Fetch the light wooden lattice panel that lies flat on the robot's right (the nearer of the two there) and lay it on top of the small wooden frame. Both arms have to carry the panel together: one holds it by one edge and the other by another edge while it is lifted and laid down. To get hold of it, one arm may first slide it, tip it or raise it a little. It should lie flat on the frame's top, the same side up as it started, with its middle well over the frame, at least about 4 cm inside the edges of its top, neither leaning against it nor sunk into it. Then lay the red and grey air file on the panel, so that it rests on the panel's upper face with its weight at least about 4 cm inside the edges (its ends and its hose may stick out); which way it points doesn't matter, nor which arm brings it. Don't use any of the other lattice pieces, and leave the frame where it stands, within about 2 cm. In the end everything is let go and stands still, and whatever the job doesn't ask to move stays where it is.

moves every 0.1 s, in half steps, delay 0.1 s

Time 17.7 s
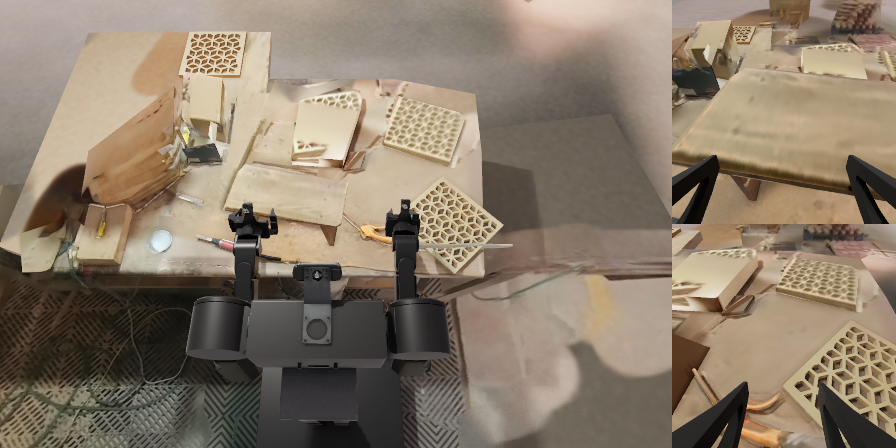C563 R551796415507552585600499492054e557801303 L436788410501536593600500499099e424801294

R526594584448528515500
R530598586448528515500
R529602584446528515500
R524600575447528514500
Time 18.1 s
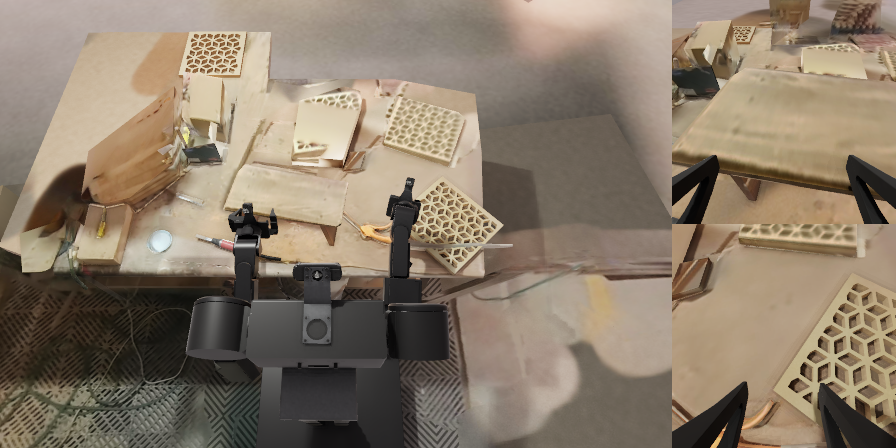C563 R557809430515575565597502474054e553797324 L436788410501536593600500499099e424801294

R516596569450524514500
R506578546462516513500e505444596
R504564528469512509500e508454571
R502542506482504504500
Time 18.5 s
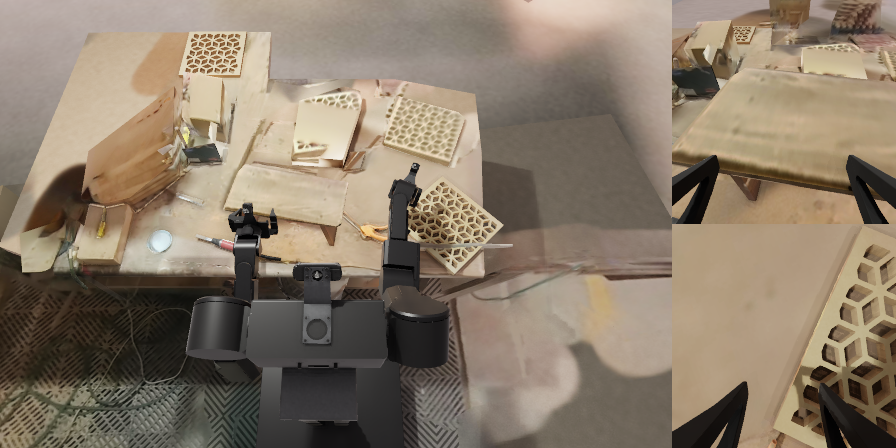C563 R560823443516591538591502459054e552787346 L436788410501536593600500499099e424801294

R505526496490502500500
R508508497
R508508497
R506506498
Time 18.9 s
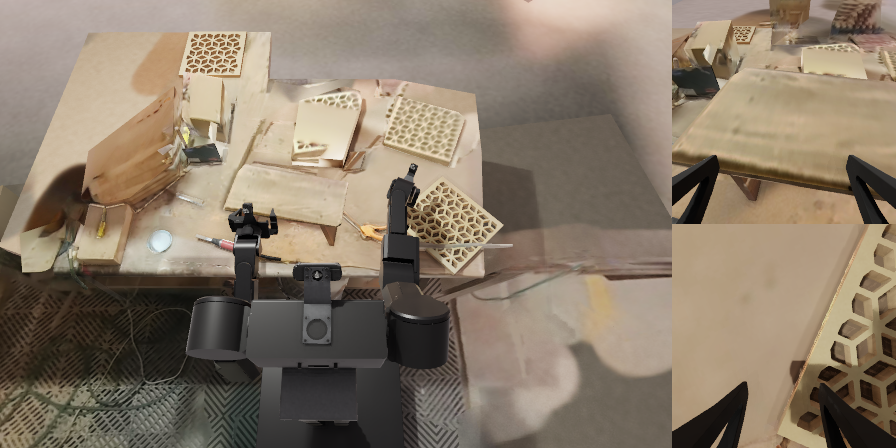C563 R560826443515592535591501458054e552785349 L436788410501536593600500499099e424801294

R506506498
R507504499
R504500502
R504498502
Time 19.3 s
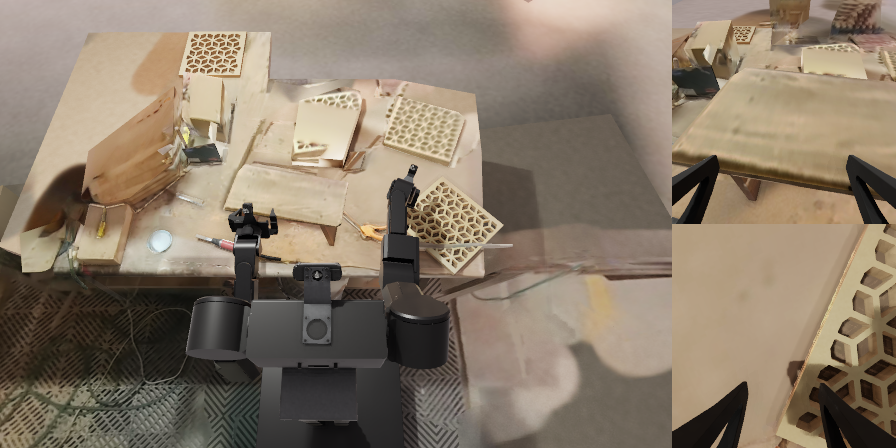C563 R560827443516593534591500458054e552785349 L436788410501536593600500499099e424801294

R504498502
hold
hold
hold
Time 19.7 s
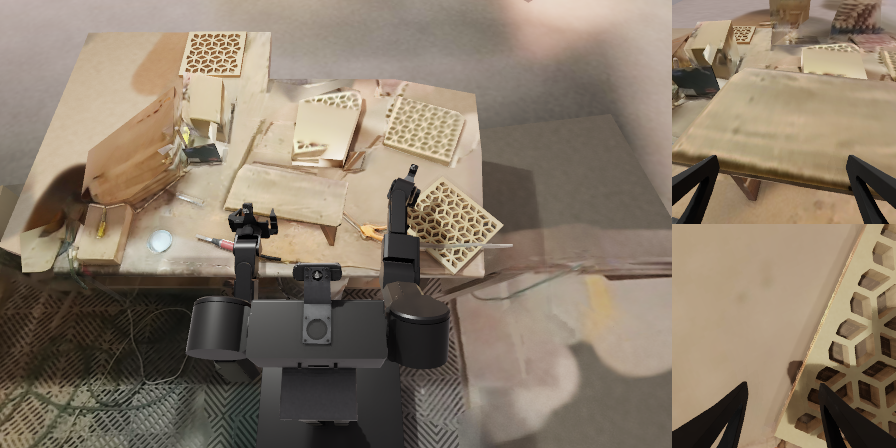C563 R561826443516593534591500458054e552785349 L436788410501536593600500499099e424801294

hold
hold
R494510518 L500500500500500500460
R490520536 L500500500500500500460
R483540546 L500500500500500500470
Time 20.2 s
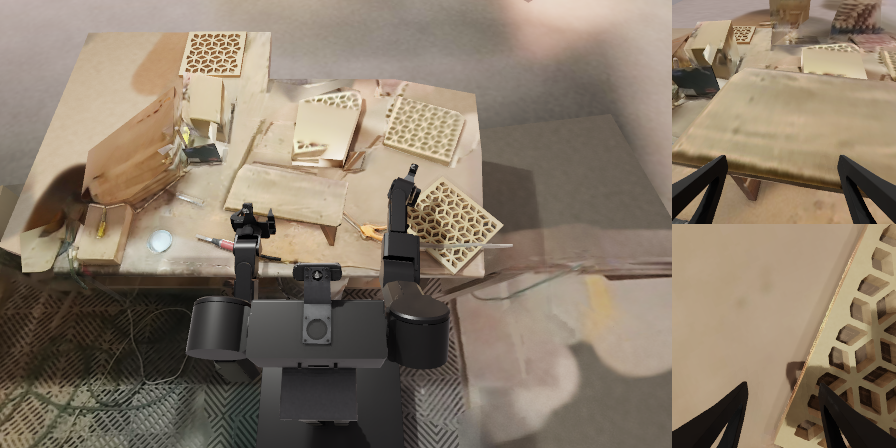C563 R562827445518592536591499458054e552783351 L436788410501536593600500499075e424801294

R476560544495498504500 L500500500500500500490
R477572513491498505500
R482574486489498506500
R495554471491500505500
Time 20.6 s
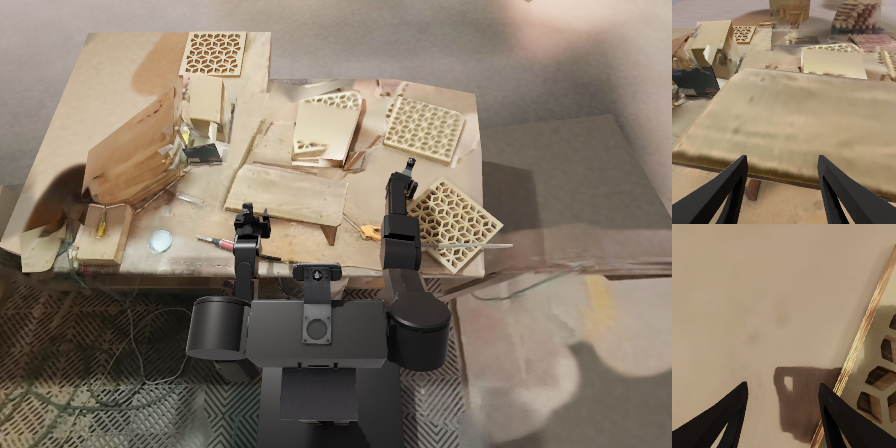C563 R560835454517591537591500458054e553774361 L436788410501536593600500499054e424801294

R507532464489500506500
R521508468488500507500
R529500469483502508500
R530498471482502509500
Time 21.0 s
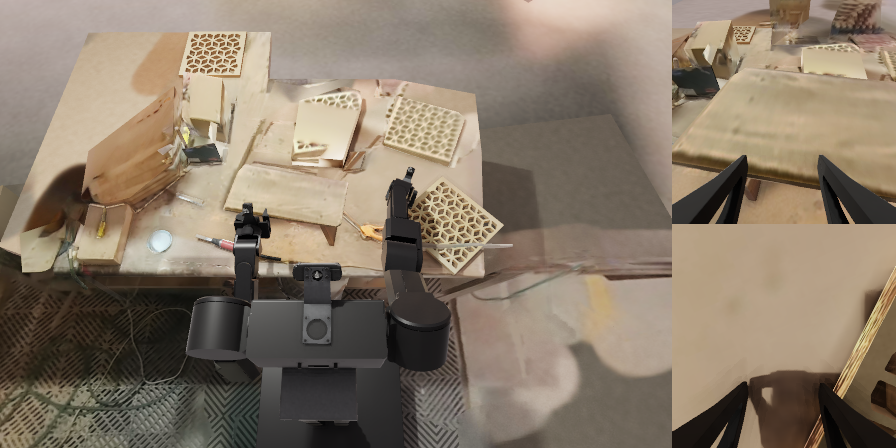C563 R561840448513595528591500459054e554775360 L436788410501536593600500499054e424801294

R534502468482502509500
R539502459487504506500
R541502452492504503500
R542504446
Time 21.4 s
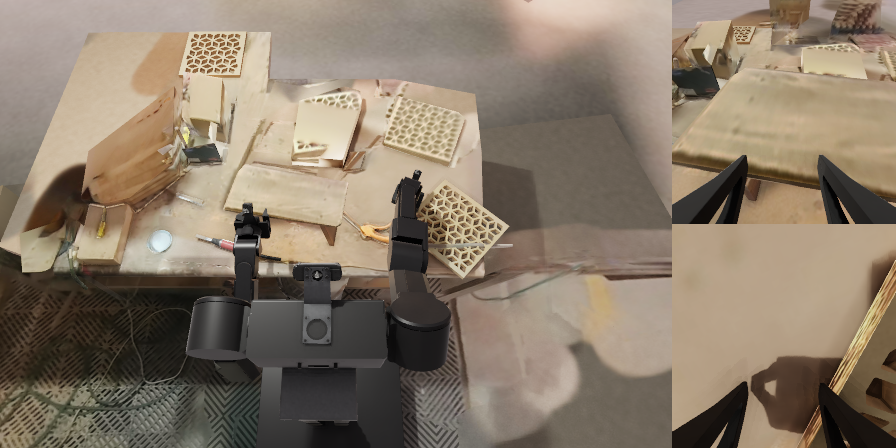C563 R566839441507599516591500459054e558777356 L436788410501536593600500499054e424801294

R544506440
R546508438
R544510440
R529480462 L508502488501506504500
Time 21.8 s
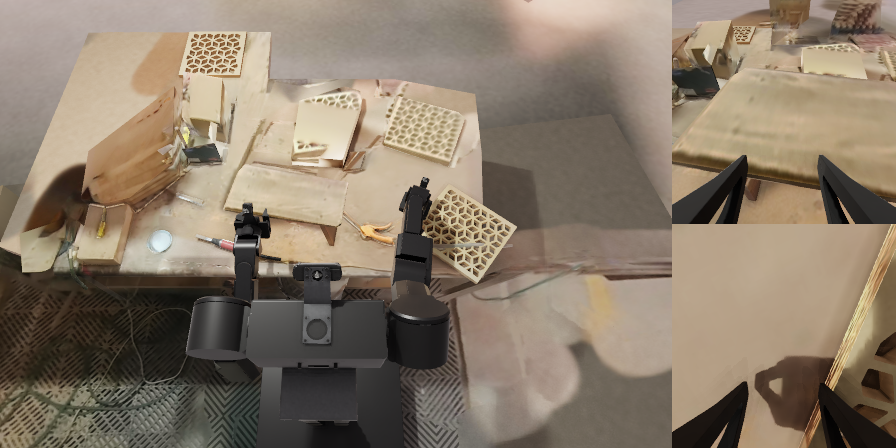C563 R572839432507598517591501459054e561784347 L436788410501536593600500499054e423801293

R512448480 L519502475502512509500
R519418479510490487500 L534506450505522516500
R532400467520480474500 L545506434509528524500
R555430428524470463500 L553510419508532529500
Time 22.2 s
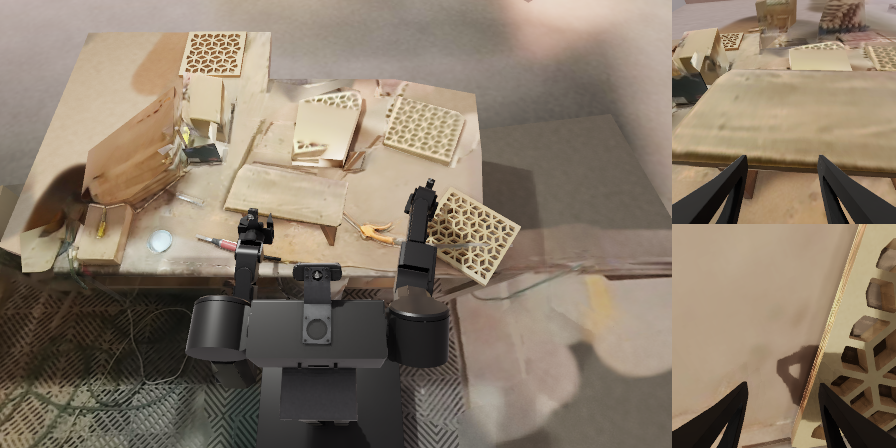C563 R575830427510598516592497462054e564788339 L441789405508533594599507489054e420800288

R562456410528462458500e575534359 L562508417508536529500
R564468398526460456500e583520344 L566510419510538528500
R560466399525460455500 L567512424511538527500
R554462404526460456500 L571520428512538528500
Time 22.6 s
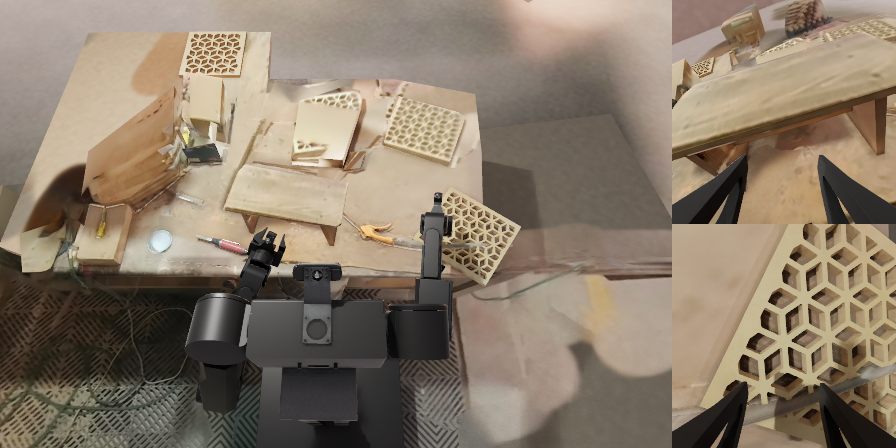C563 R590824409530588536595475482054e577793314 L453792390525530592590529467054e411796276

R550464402524458456500 L573522432514538527500
R552470395522458457500 L576528438514538524500
R552470395520460458500 L579532442514538524500
R555472395519462457500 L581542448514536524500
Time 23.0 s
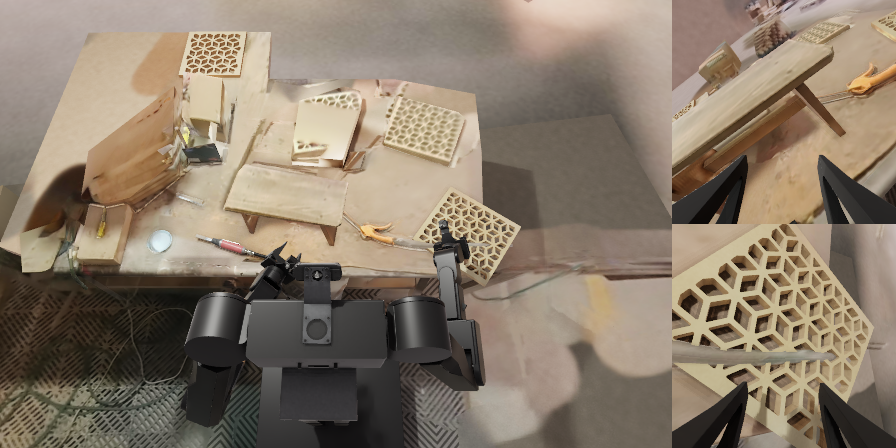C563 R602819391540568561585448502054e592786284 L467795378543525587571550451054e406792271

R553474399520462458500 L584552451514536524500
R545492403519462459500 L584564454511536524500
R541506406516464459500 L583562460514536524500
R536530413515466460500 L582560465517536525500
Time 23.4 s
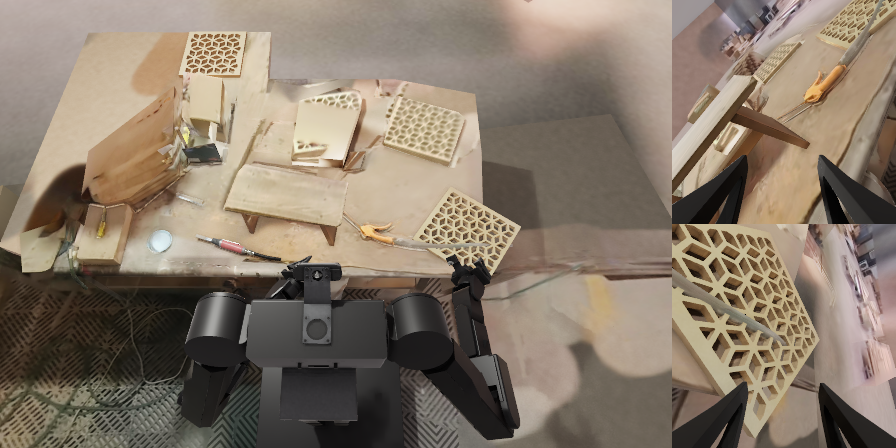C563 R612814373537542583562423511054e601771261 L485803368560523577547568443054e404793274

R543552412513468462500 L584556467517536525500
R538574416511470463500 L584558467517534525500
R533586420512472460500 L585558466519536524500
R526604420510474464500 L580554469515532522500
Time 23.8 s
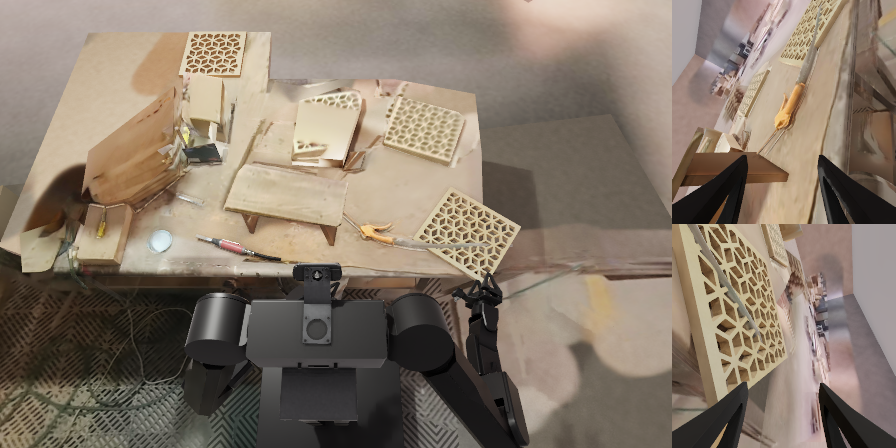C563 R618816361520515597531405509054e600767254 L501813361573524564520582447054e406795282

R518614427510474464500 L576548473513530520500
R517606464508478468500 L561532480513522513500
R519604495503484475500 L543526486507516509500
R507572535500492487500 L522518493502508506500
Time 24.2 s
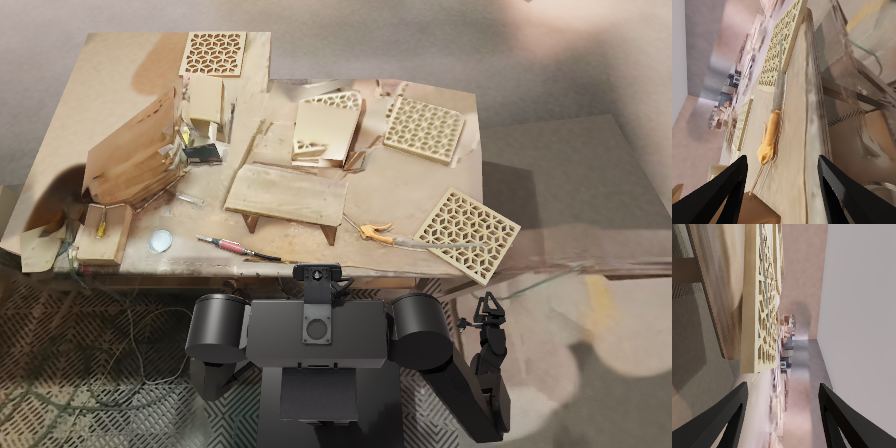C563 R622832354496498600500400498054e596777264 L513821356581528552499589454054e409797291

R506554556496504501500 L513506500
R488530556 L505502503
R485522552 L505500503
R483516546 L505500503
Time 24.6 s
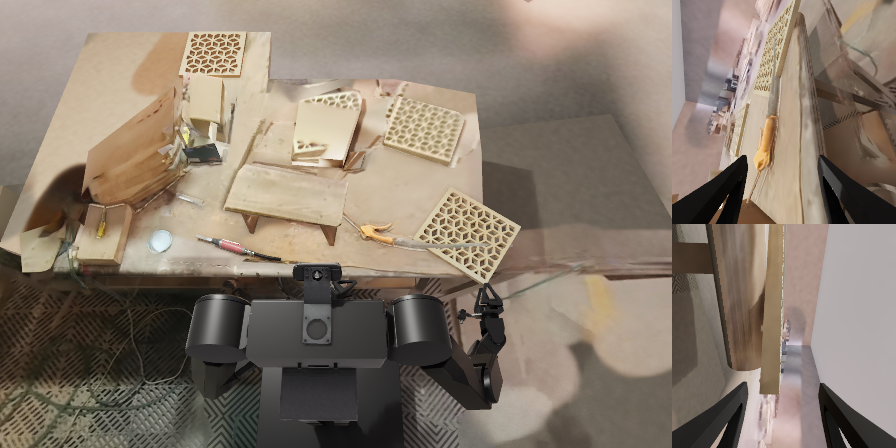C563 R624837366498499600498400499054e595783278 L514821355581528551498589454054e409797292

R485514540 L505500503
R486514521 L505500503
R487512506
R486514496
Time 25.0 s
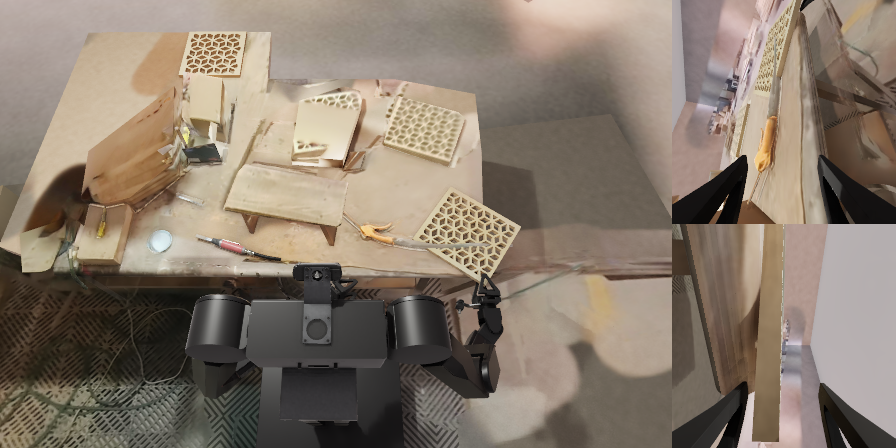C563 R624837371498498600498400498054e595784283 L515821356581528551498589454054e410798293

R486514496
R488510497
R490508497
R493504498
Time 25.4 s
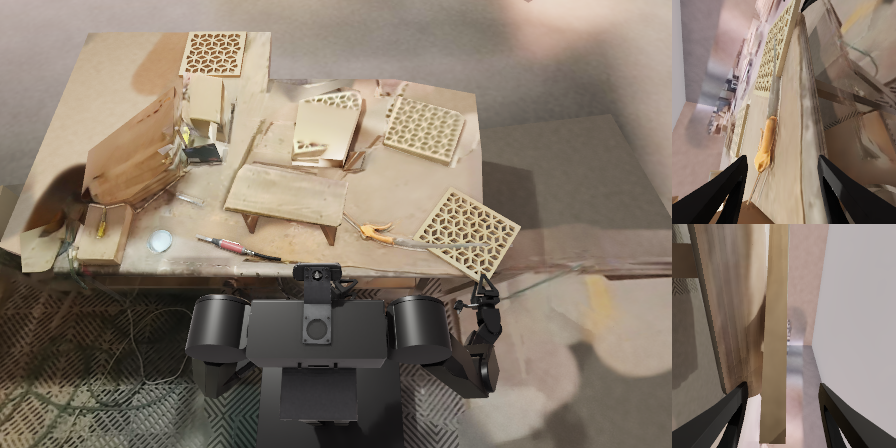C563 R623838371498499600499400499054e595784283 L515821356581528551498589454054e410798293

hold
hold
hold
R499500498500500500460
R499500498500500500460
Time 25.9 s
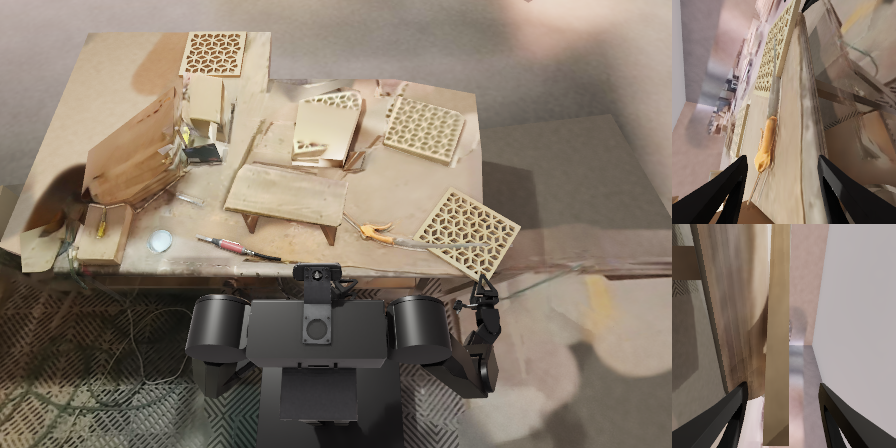C563 R623838371498499600499400499048e594785283 L515821356581528551498589454054e410798293

R499500498500500500460
R498500501500500500480
R503496500500500500485
R503496500500500500485
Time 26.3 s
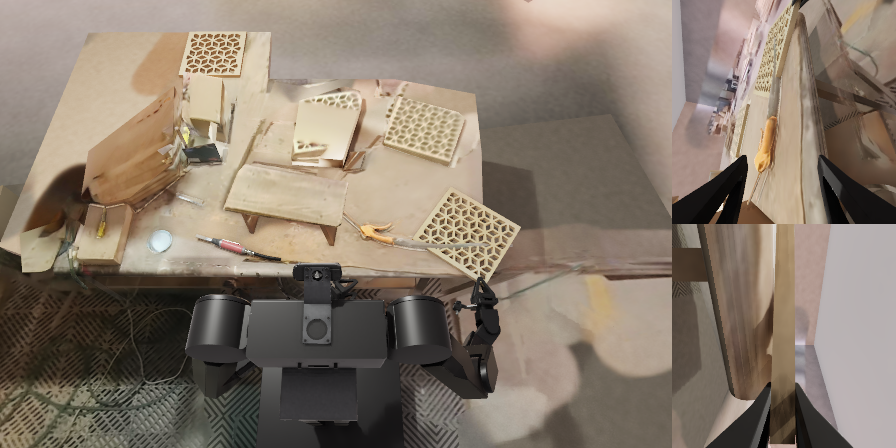C563 R622839370498500600500400500016e594785281 L515821356581528551498589454054e410798293

R501496502502500499485
R501496502
R504498502
R487498493500508500490
R470498485500516500490
R440498473501522502490
R422500473501526502490
R409498475502524503490
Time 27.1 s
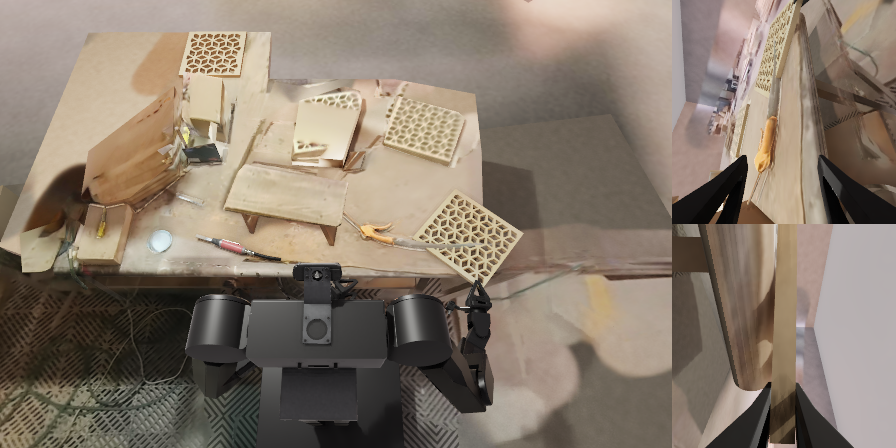C563 R616839366517501598498400501016e589786273 L515821356581528551498589454054e410798293

R407498479502524503490
R408496484502526503490
R408496484504528505490
R414498484504530505490
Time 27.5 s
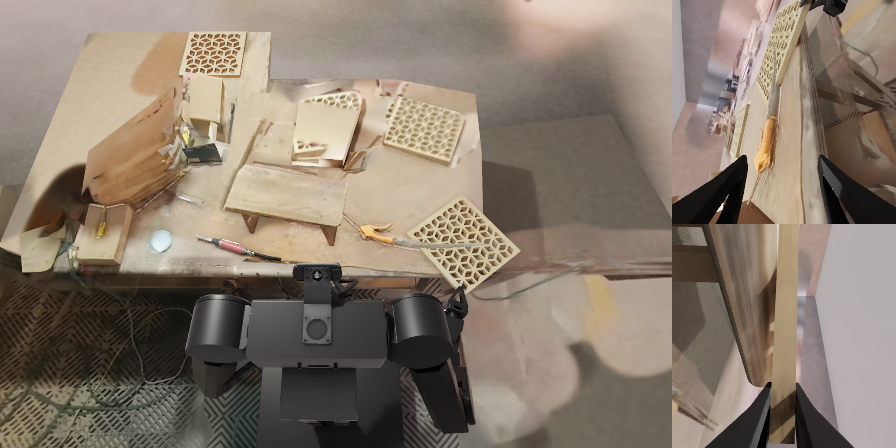C563 R600839361538500593498400501016e576789263 L515821356581528551498589454054e410798293

R419498485502530503490
R437498491502524503490
R452498494502520503490
R479498499500512500490
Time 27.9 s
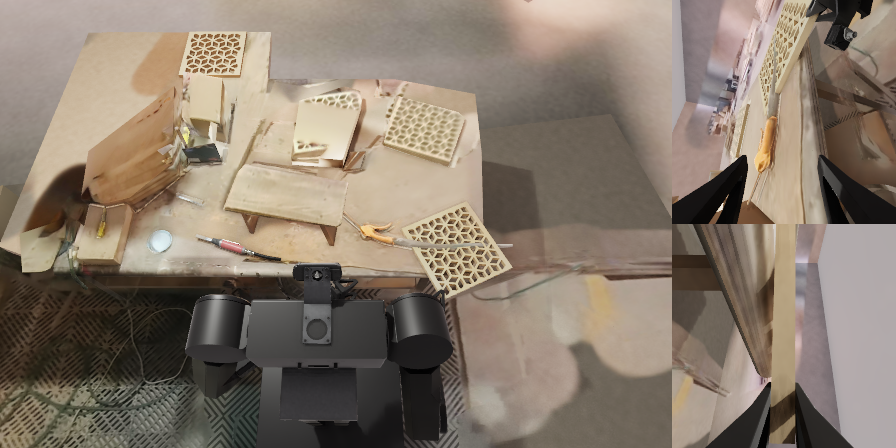C563 R588839359553500585499400500016e564793260 L515821356581528551498589454054e410798293

R491498502
R501498504
R501498504
R501498504
R501498504
hold
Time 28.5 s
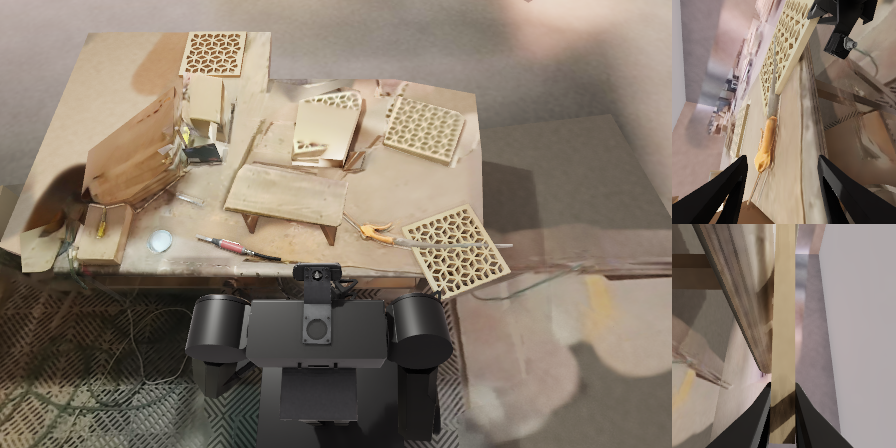C563 R586839358555500583500400500016e560794259 L515821356581528551498589454054e410798293

R501500502500500500540
R501500502500500500540
R503498500501500502533
R503498500501500502512
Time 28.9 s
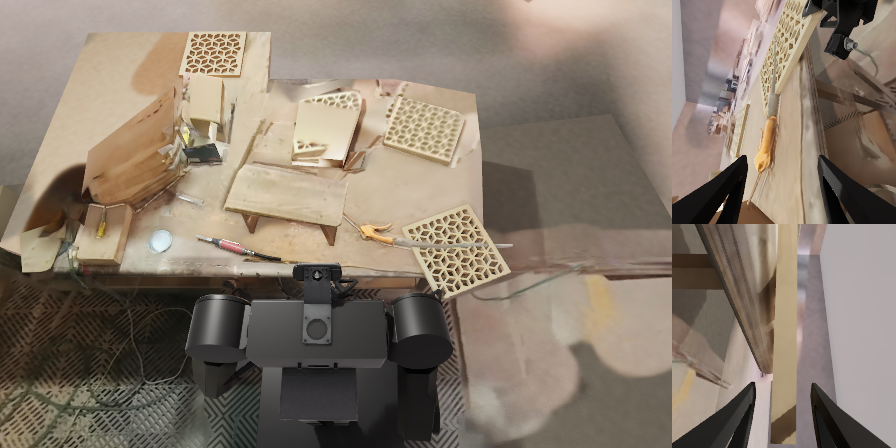C563 R586840358555500583499400501048e560794259 L515821356581528551498589454054e410798293

hold
hold
hold
R507498502500490500500
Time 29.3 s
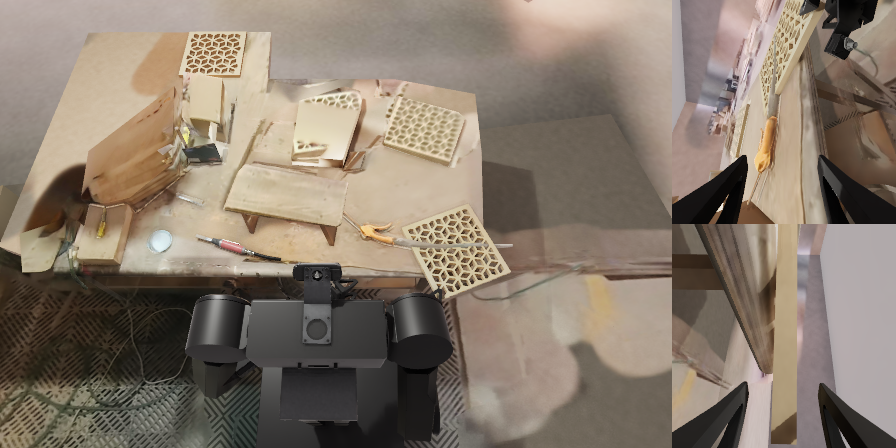C563 R586840358555500583500400501054e561793259 L515821356581528551498589454054e410798293

R510498503500480500500
R520498502500468497500
R526506497498460497500
R528516493493458495500
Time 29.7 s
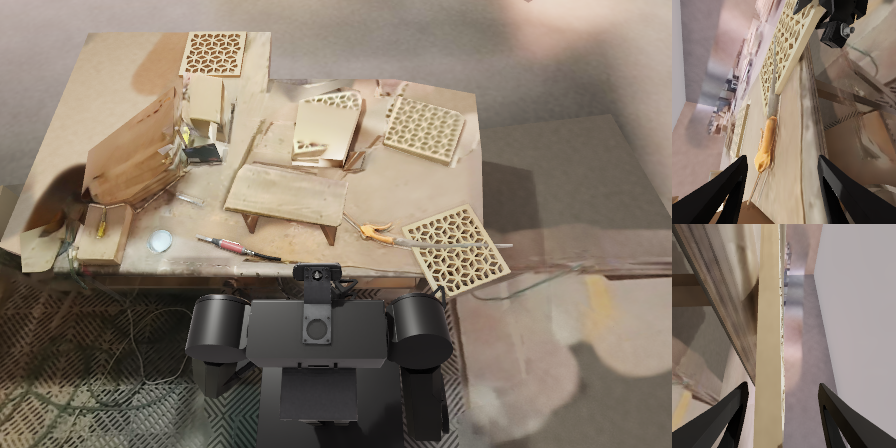C563 R588837361541497591502400496054e567792260 L515821356581528551498589454054e410798293

R527522489491458495500
R529524492492460496500
R535524495492460496500
R540524502491462495500
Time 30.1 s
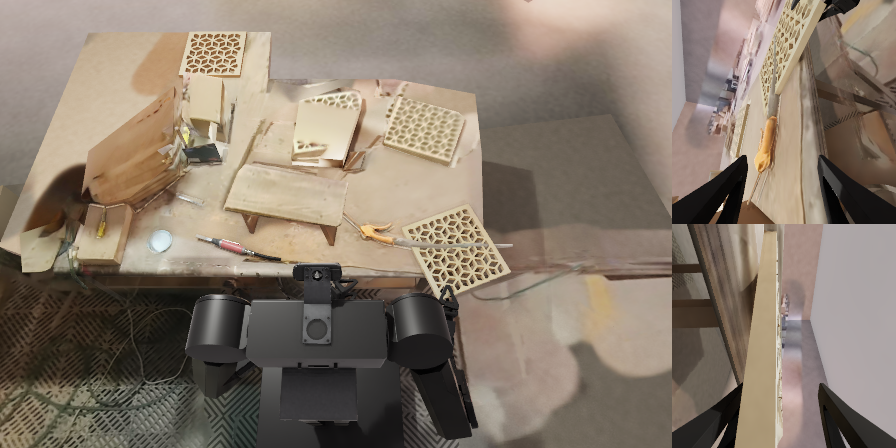C563 R593837361513497599502400497054e582786263 L515821356581528551498589454054e410798293

R544516516493464495500
R553514525495466497500
R560518527493466495500
R558518525493474495500
